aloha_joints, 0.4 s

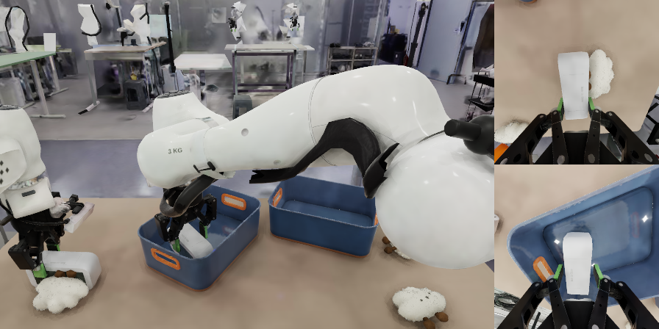R joints 36 41 12 -72 -8 111 10, 530 107 68, 0 -1 -100, 64 -77 1, 63. L joints -32 -7 31 -140 6 133 89, 469 407 55, 0 0 -100, -100 3 0, 48. Camera -81 -26 556, 90 0 -43, 0 -100 0
[-0.554, -0.131, 0.546, -2.442, 0.107, 2.325, 1.554, 0.57, 0.628, 0.711, 0.207, -1.249, -0.136, 1.932, 0.174, 0.75]

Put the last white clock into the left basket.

[-0.553, -0.174, 0.538, -2.420, 0.128, 2.263, 1.536, 0.09, 0.611, 0.632, 0.204, -1.226, -0.119, 1.832, 0.185, 0.74]
